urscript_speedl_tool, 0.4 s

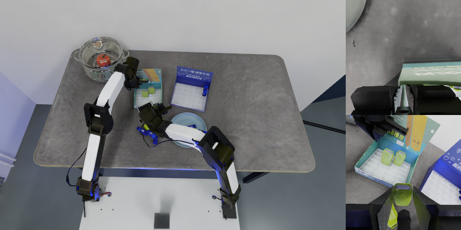R -68 874 514, -7 51 86, 89 -36 28, 31. L -195 923 670, 0 94 34, 100 -1 2, 2. Camera 981, 2 88 47, 100 -2 0

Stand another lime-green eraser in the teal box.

speedl(in_tool([0.039, 0.025, 0.140, -0.12, 0.14, 0.72]), a=5) # right
rq_move(203) # right
speedl(in_tool([0.000, 0.000, 0.000, 0.00, 0.00, 0.00]), a=5) # left
rq_move(254) # left
